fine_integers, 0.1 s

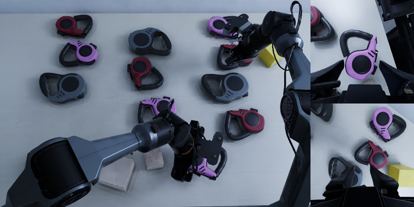R 500 -275 84, 20 15 -97, 58 -82 -1, 45. L 177 -116 66, -9 -33 -94, -95 31 -2, 99. Camera 1 5 851, 40 -2 -92, 0 -100 2
50009,-27482,8402,-28920,-9143,-3592,4514,17706,-11611,6560,16664,-23090,3186,9871

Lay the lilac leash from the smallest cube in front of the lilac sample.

50013,-27476,8402,-28923,-9141,-3593,4480,17794,-11518,6462,16693,-23171,3141,9972
